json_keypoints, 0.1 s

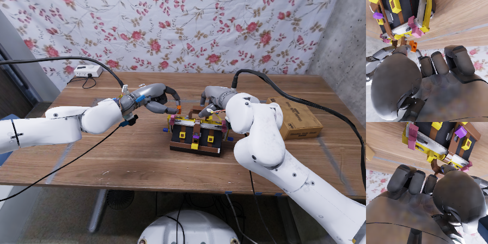R 509 -33 170, 19 31 -93, -95 31 -9, 9, tips -35 -152 231, -37 -172 233, -13 -138 139, 5 -143 129, 24 -149 124. L 528 48 172, 4 -68 -73, 100 -4 9, 15, tips -52 155 222, -52 178 223, -25 148 130, -6 153 123, 13 163 111. Camera 39 18 617, 69 2 -73, 1 -100 -1
{"right": {"points": [486.2, -69.8, 281.5, 523.2, -37.5, 171.0, 495.5, -28.6, 168.2], "thumb": [-34.9, -152.3, 230.9], "index": [-36.7, -171.6, 232.7], "middle": [-12.8, -138.5, 139.2], "ring": [4.9, -143.4, 129.4], "little": [24.1, -148.9, 124.0]}, "left": {"points": [523.7, 129.5, 259.5, 545.3, 46.9, 173.4, 510.6, 48.3, 170.4], "thumb": [-52.1, 155.5, 221.6], "index": [-52.2, 178.4, 222.6], "middle": [-24.8, 147.6, 130.0], "ring": [-5.9, 152.6, 122.5], "little": [12.6, 163.0, 111.1]}}

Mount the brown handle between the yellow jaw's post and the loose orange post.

{"right": {"points": [486.3, -69.8, 281.5, 518.8, -36.2, 170.6, 499.9, -30.0, 168.7], "thumb": [-34.9, -152.2, 231.0], "index": [-37.0, -172.5, 233.1], "ring": [4.9, -143.5, 129.3], "little": [24.0, -148.9, 124.0]}, "left": {"points": [520.6, 122.1, 252.8, 534.6, 40.5, 165.4, 514.7, 41.3, 163.8]}}
